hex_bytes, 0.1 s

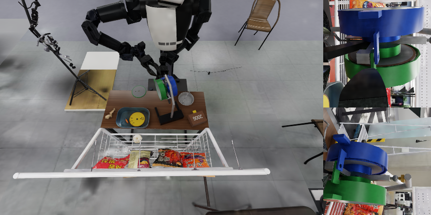R -31 707 641, 63 16 -76, -77 1 -64, 31. L 7 783 596, 0 6 -100, -100 -1 0, 45. Camera 953, 0 89 46, 100 0 0

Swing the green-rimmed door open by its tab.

7FB80F7FB7E78007FAA6780B7CA80280380A7FFA8A
